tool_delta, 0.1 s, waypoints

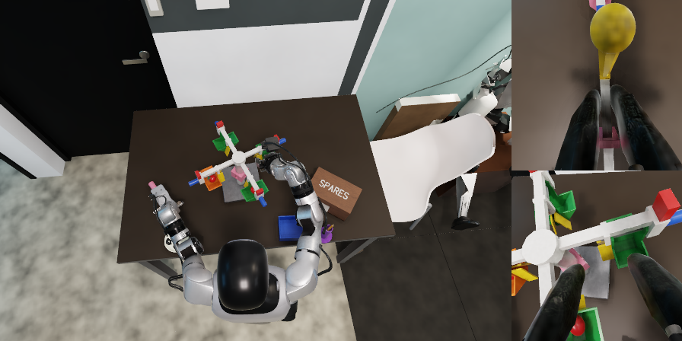R 38 960 539, -28 71 64, 93 4 36, 43. L -343 1163 433, -32 86 39, 78 1 62, 8. Camera 1198, 1 89 45, 100 -1 0

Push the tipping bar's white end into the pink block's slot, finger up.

R442512472525509476501 L512502476492501517492
